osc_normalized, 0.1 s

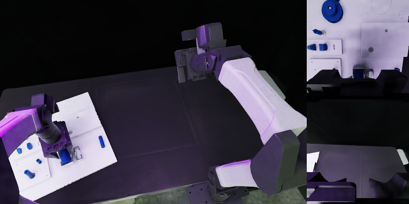R 336 -249 222, 74 1 -67, 0 -100 -1, 73. L 252 238 37, 21 5 -98, 22 -98 0, 40. Camera -131 8 719, 61 -16 -78, -25 -97 0

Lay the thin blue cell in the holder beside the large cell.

[0.000, 0.000, 0.000, 0.000, 0.000, 0.000, -0.98, 0.022, -0.001, 0.052, -0.001, -0.019, 0.000, -0.10]
